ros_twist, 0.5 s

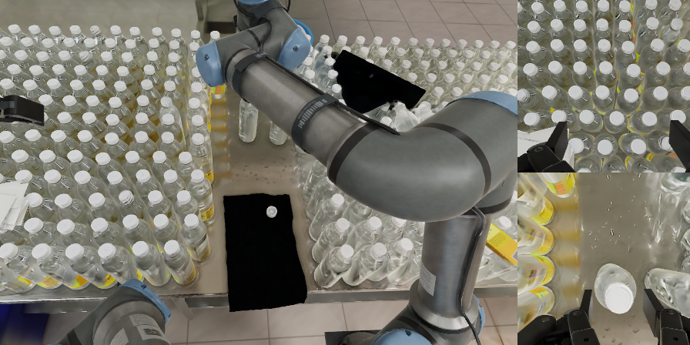R 707 -48 244, 23 0 -97, 2 -100 1, 47. L 374 364 444, 51 2 -86, 2 -100 -1, 87. Camera -3 -1 864, 54 -8 -84, -5 -100 7

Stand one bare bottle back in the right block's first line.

right_twist: {linear: {x: -0.005, y: -0.006, z: -0.024}, angular: {x: 0.00, y: 0.00, z: 0.00}}
right_gripper: {position: 0.046}
left_twist: {linear: {x: 0.000, y: 0.000, z: 0.000}, angular: {x: 0.00, y: 0.00, z: 0.00}}
left_gripper: {position: 0.087}
